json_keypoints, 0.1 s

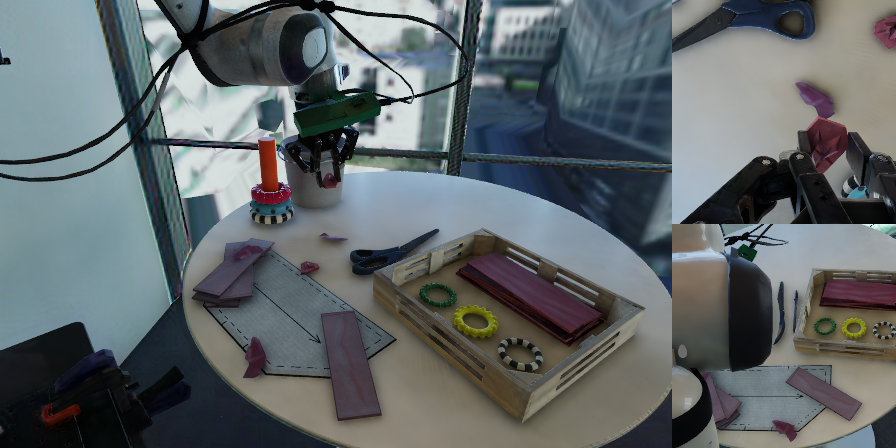R 658 169 159, 20 6 -98, -93 33 -17, 32. Camera 202 -431 463, 54 69 -47, 78 -62 -1
{"arm": {"points": [633.5, 161.9, 275.9, 681.5, 160.8, 163.0, 633.6, 177.6, 154.2]}}

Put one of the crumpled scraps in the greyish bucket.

{"arm": {"points": [649.0, 188.3, 291.7, 682.7, 192.6, 176.2, 664.1, 200.0, 172.8]}}
